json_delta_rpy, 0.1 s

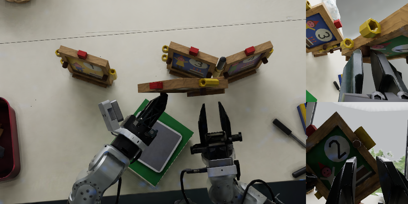R 272 -103 235, 78 12 62, 4 -99 15, 24. L 308 -16 194, 77 -64 0, -22 -26 94, 12. Camera 85 14 946, 28 -2 -96, -6 -100 0

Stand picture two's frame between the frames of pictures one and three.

{"right": {"position": {"x": 1.5, "y": -7.9, "z": -2.2}, "rotation": {"roll": -0.5, "pitch": 3.4, "yaw": 1.3}, "grip": 0.30}, "left": {"grip": 0.00}}
